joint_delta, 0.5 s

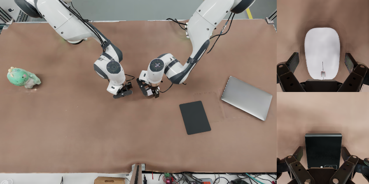R joints 24 40 17 -104 -20 142 36, 491 -106 7, 0 0 -100, 30 -95 0, 84. L joints -24 40 -19 -105 20 142 10, 486 107 13, 0 0 -100, -90 -43 0, 85. Camera 826 27 938, -33 -2 -94, 0 100 -2

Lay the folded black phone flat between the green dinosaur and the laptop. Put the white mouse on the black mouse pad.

R499495500492500503501500 L500499501496501503496500
